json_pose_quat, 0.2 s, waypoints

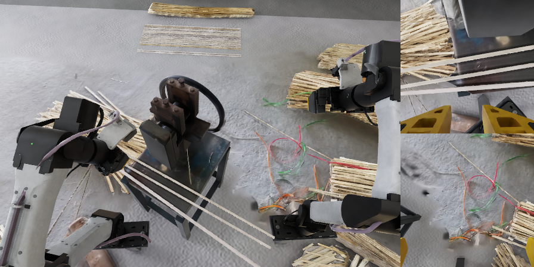R 274 -353 597, 49 -1 -87, -1 -100 1, 94. L 159 248 555, 34 -23 -91, -65 -76 -5, 24. Camera -136 40 1144, 52 -2 -86, -4 -100 0
{"right": {"position": [0.274, -0.353, 0.597], "rotation": [0.004, 0.967, -0.003, 0.253], "gripper": 0.094}, "left": {"position": [0.159, 0.248, 0.555], "rotation": [0.047, 0.915, -0.346, 0.203], "gripper": 0.024}}

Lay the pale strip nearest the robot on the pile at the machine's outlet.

{"left": {"position": [0.118, 0.210, 0.543], "rotation": [0.063, 0.864, -0.466, 0.180], "gripper": 0.023}}
